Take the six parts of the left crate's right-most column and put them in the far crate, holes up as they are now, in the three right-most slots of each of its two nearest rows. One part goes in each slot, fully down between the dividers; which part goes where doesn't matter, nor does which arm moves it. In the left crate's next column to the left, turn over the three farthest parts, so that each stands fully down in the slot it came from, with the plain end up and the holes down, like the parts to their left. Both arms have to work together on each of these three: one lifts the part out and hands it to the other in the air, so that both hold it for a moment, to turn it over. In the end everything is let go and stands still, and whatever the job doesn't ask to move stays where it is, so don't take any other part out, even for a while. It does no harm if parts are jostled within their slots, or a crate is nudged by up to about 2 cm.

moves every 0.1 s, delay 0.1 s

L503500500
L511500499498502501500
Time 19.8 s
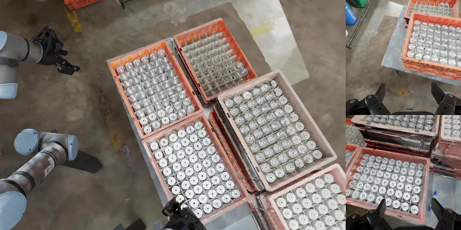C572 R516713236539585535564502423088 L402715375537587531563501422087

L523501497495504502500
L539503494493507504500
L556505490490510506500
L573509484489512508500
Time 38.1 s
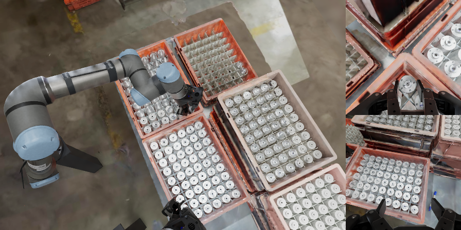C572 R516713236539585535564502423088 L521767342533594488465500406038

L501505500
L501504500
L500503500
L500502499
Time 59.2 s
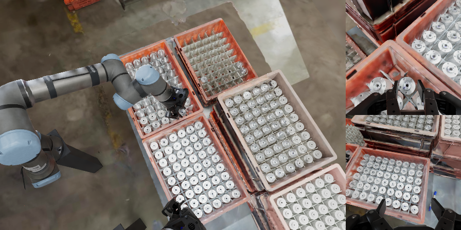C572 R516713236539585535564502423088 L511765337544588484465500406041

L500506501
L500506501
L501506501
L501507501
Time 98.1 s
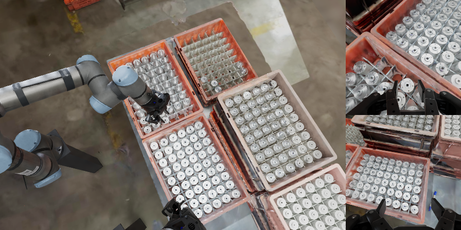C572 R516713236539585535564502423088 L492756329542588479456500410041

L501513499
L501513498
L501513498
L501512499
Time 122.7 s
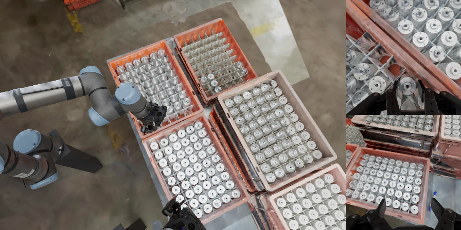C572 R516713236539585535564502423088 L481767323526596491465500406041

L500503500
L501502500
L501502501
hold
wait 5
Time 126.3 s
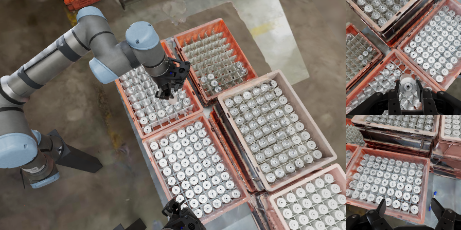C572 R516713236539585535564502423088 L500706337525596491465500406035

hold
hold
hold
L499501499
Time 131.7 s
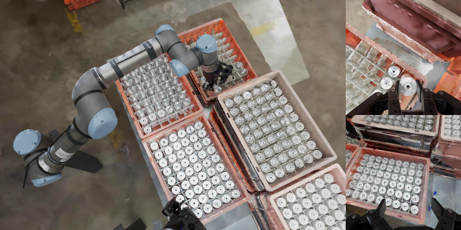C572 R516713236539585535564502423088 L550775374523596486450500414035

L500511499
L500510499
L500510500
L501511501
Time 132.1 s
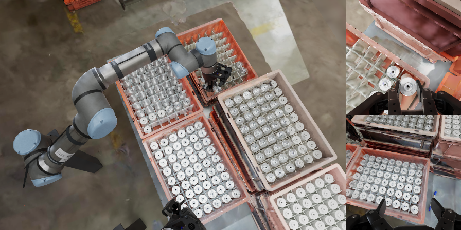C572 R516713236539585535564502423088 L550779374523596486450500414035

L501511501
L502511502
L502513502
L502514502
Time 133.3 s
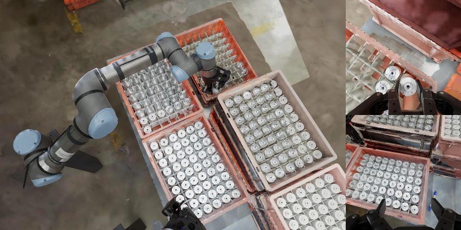C572 R516713236539585535564502423088 L551787375524596486450500414035

L500508500
L500507500
L500506500
L500505500
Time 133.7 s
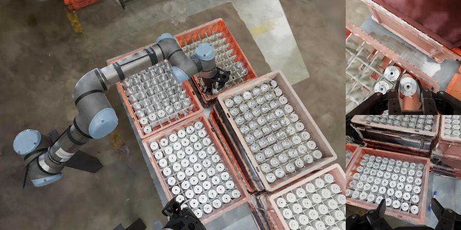C572 R516713236539585535564502423088 L551789375524596486450500414035

L500505500
L500504500
L500504500
L500504500
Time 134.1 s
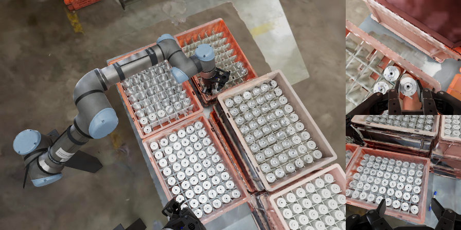C572 R516713236539585535564502423088 L551790375524596486450500414035

L500504500
L500504500
L500504500
L500504500
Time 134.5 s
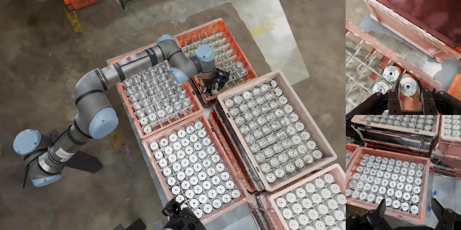C572 R516713236539585535564502423088 L551791374524596486450500414035

L500504500
L500504500
L500504500
L500503500
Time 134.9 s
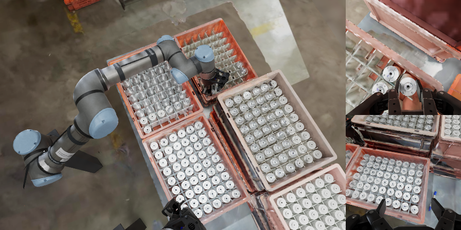C572 R516713236539585535564502423088 L551792374524596486450500414035

hold
hold
hold
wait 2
L500499500500500500514
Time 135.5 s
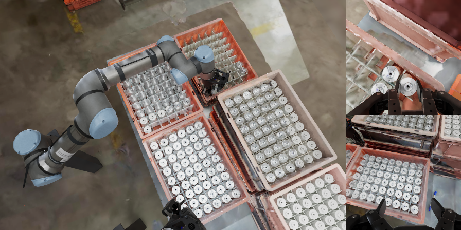C572 R516713236539585535564502423088 L551793374524596486450500414035

L500499500500500500507
L500499500500500500507
L500499500500500500507
L500496500
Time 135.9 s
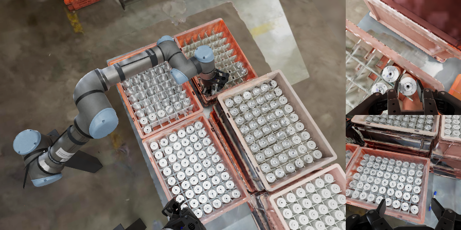C572 R516713236539585535564502423088 L551793375524596486450500414040

L500493500
L500482500
L500472500
L500460499
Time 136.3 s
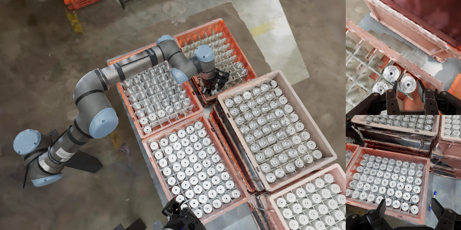C572 R516713236539585535564502423088 L551791375524596486450500414041

L499449499
L490438493500508500500
L481432486500517500500
L471429479500524500500
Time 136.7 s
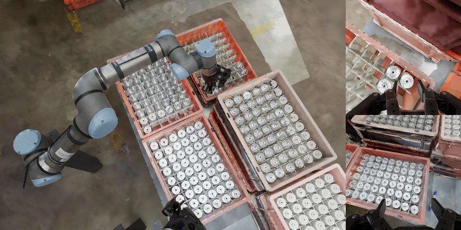C572 R516713236539585535564502423088 L550781374523596486448500415041

L463428474500530500500
L458428471500532499500
L455429470500533499500
L465445477500526499500
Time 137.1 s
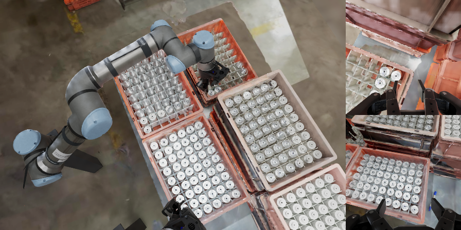C572 R516713236539585535564502423088 L542765368519596481430499428041

L475463484500518500500
L486478491500510500500
L493487495500505500500
L497492498
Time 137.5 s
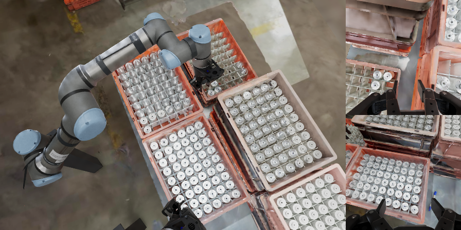C572 R516713236539585535564502423088 L535755364515596477419499442041

L498494499
L499495499
L499496500
L499496500
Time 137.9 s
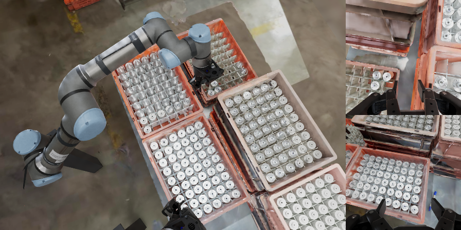C572 R516713236539585535564502423088 L535754363515596477418499443041

L500496500
L500497500
L500497500
L500498500
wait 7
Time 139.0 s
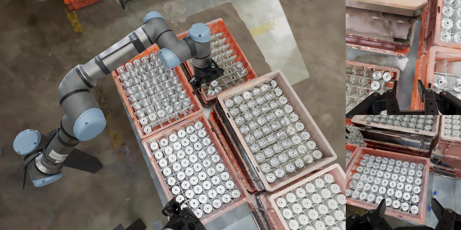C572 R516713236539585535564502423088 L535753363515596477418499443041

L498499498500501500500
L491497492501505500500
L481494483502510500500
L467493471503517500500
L453491460504524500500
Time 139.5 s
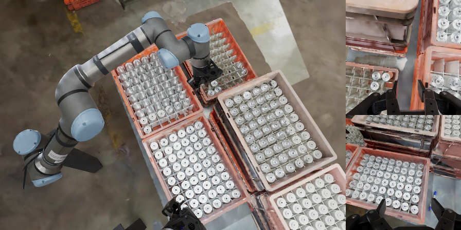C572 R516713236539585535564502423088 L533752362515596477416500446041

L438491449504530501500
L425493441504535501500
L413496435504539501500
L403501431504541501500
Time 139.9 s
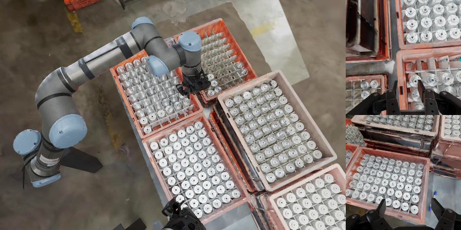C572 R516713236539585535564502423088 L519749351509597478406501467041

L397506430503542501500
L395512432502541501500
L398516436501538501500
L406519444501534502500
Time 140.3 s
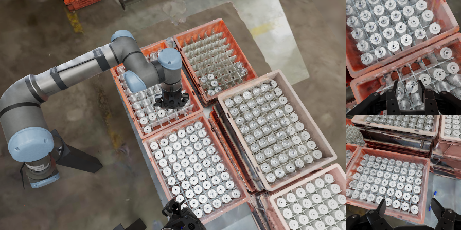C572 R516713236539585535564502423088 L496750334501598479400501500041

L420519453501528501500
L440516466500521501500
L460511478500514501500
L477508487500508501500
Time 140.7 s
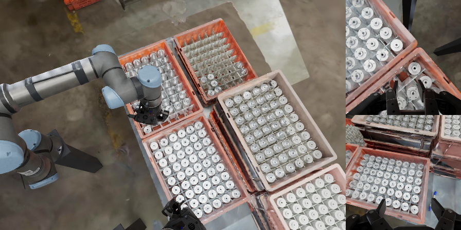C572 R516713236539585535564502423088 L476753322495598480403501525041

L488505493500504501500
L494503497
L497502498
L498502499
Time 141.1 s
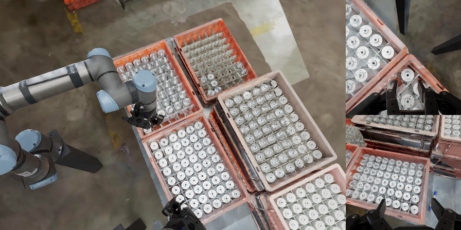C572 R516713236539585535564502423088 L472754320494598480404500529041

L499502499
L499502500
L499502500
L499502500
L499502500
L499502500
L499502500
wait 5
L500504500
L500508500
L500512500
L500514500
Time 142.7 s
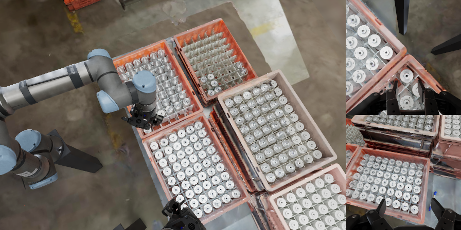C572 R516713236539585535564502423088 L472756320493598480404500530041

L499514499
L499514498
L499513497
L499512496
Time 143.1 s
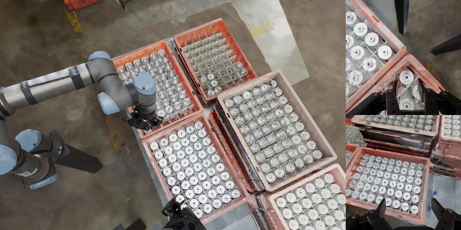C572 R516713236539585535564502423088 L471759320493598480405499530041

L499509496
L500508497
L500507498
L501507499
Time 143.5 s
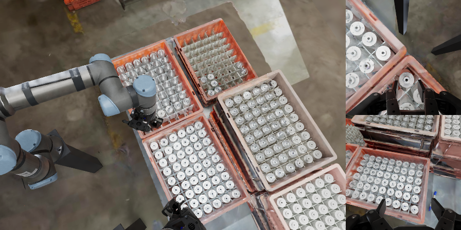C572 R516713236539585535564502423088 L471762319493598480405499530041

L501507499
L501507500
L501507500
L501506500
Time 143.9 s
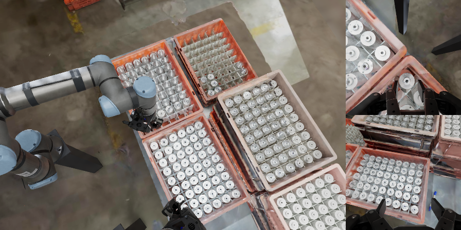C572 R516713236539585535564502423088 L471764319493598480405499530041

L501506500
L501505500
L501505500
L501505500
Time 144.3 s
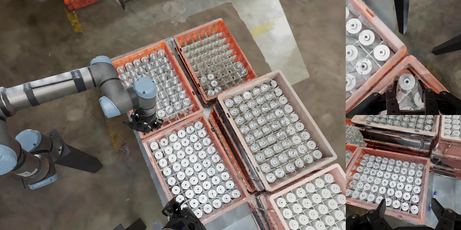C572 R516713236539585535564502423088 L471765319493598480405499530041

L501504500
L500503500
L500503500
L500503500
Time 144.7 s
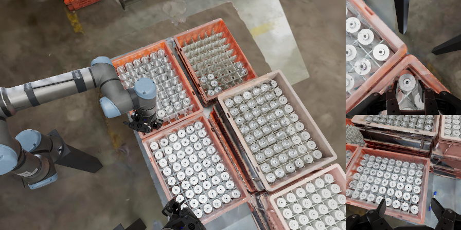C572 R516713236539585535564502423088 L471766319493598480405499530041

L501503500
L501503500
L501504500
L501504500
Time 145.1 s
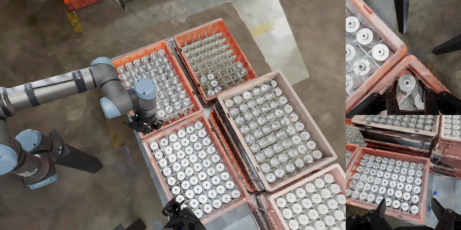C572 R516713236539585535564502423088 L471767319493598480405499530041

L501504500
L501503500
L501502500
hold
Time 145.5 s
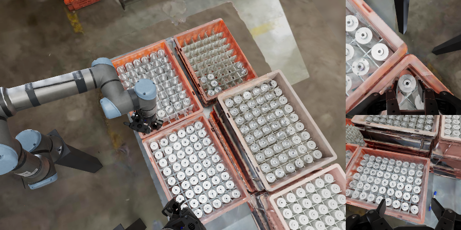C572 R516713236539585535564502423088 L471768319493598480405499530041

hold
hold
L500500500500500500460
L500500499500500500460
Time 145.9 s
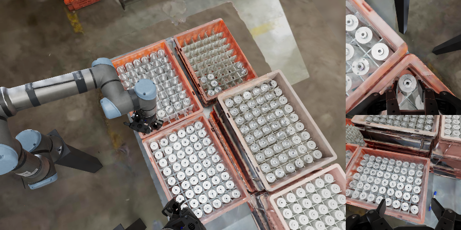C572 R516713236539585535564502423088 L471768319493598480405500530041

L500500499500500500460
hold
L500496500500500500466
L500492500500500500466
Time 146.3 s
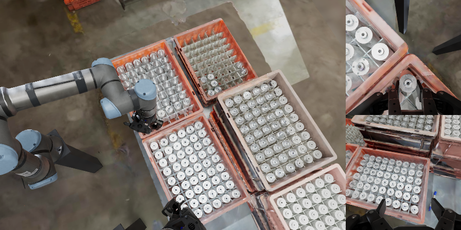C572 R516713236539585535564502423088 L471768319493598480404500530034

L500480500500500500466
L500468500
L500453500
L500442500
L500435500
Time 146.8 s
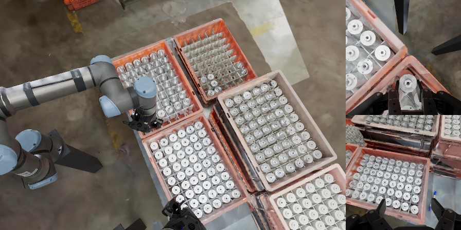C572 R516713236539585535564502423088 L471762319493598480404499530034

L500431500
L502427501500492499490
L503423503500484499490
L512424510500476499490
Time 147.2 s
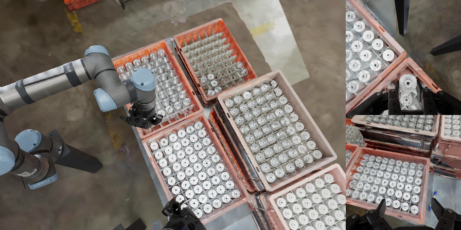C572 R516713236539585535564502423088 L472747319493598480404499528034

L519425518500470499490
L527428525500468500490
L533432529500466500490
L536434532500466500490
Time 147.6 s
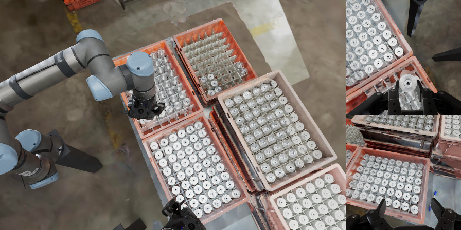C572 R516713236539585535564502423088 L476729322499598479400500506034

L537435534500466500490
L538436534500466500490
L538436535500465500490
L538437535500465500490
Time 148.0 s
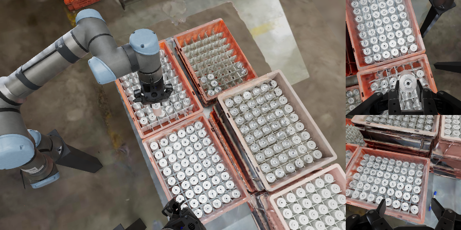C572 R516713236539585535564502423088 L485714330504598480403500477034

L538437535500465500490
L529452526500474500490
L519467518500482500490
L510482510500490500490
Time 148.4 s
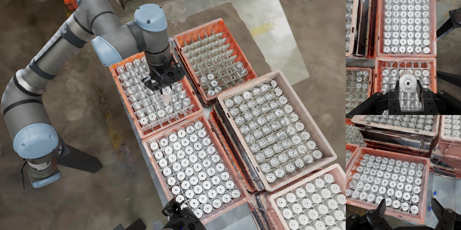C572 R516713236539585535564502423088 L494699338510598482412500452034

L504490505500495500490
L501495502
L500497501
L499498501
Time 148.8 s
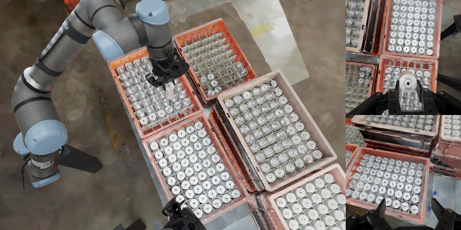C572 R516713236539585535564502423088 L496697340511598482415499447034

L499498500
L499498500
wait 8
L504504504500498500490
L517516513501493500490
L534533527501486500490
